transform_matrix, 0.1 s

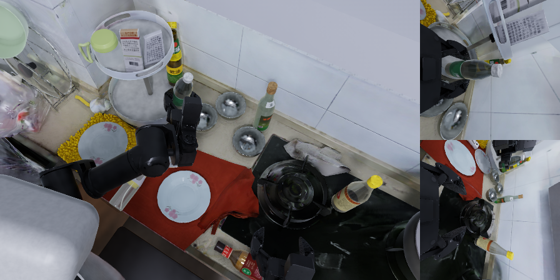R 381 -322 158, 79 25 -56, 29 -96 -3, 92. L 610 143 162, 77 58 -26, 52 -81 -26, 55. Camera 175 -227 974, 37 22 -90, 52 -86 0
right matrix: 0.547 0.287 0.787 0.381 0.137 -0.957 0.254 -0.322 0.826 -0.031 -0.563 0.158; gripper: 0.092
left matrix: 0.366 0.524 0.769 0.610 -0.063 -0.810 0.583 0.143 0.928 -0.262 -0.263 0.162; gripper: 0.055

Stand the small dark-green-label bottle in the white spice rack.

left matrix: 0.352 0.569 0.743 0.622 -0.049 -0.782 0.621 0.171 0.935 -0.255 -0.247 0.160; gripper: 0.014
